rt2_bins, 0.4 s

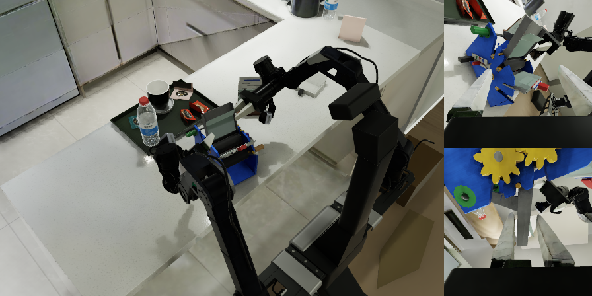R 458 -54 182, 10 97 -24, -93 18 33, 31. L 417 125 202, 41 -88 -22, -45 -41 79, 98. Camera -235 649 1148, 48 -45 -75, -69 -73 0

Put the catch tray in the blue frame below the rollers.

0 127 122 129 128 127 128 170 128 128 128 128 128 128 0
